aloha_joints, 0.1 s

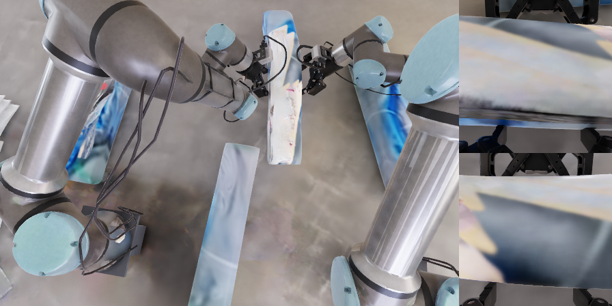R joints 89 -39 94 -137 -58 76, 630 -118 71, -10 53 -84, 98 19 0, 88. L joints 55 -34 98 -178 -112 -140, 610 -6 68, 10 -53 -84, -98 -18 -1, 88. Camera 80 34 937, 27 6 -96, 15 -99 -2
[0.958, -0.597, 1.704, -3.106, -1.951, -2.440, 1.00, 1.548, -0.674, 1.634, -2.398, -1.014, 1.326, 1.00]

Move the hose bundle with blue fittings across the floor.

[0.855, -0.621, 1.716, -3.106, -1.951, -2.438, 1.00, 1.462, -0.781, 1.892, -2.568, -1.008, 1.347, 1.00]
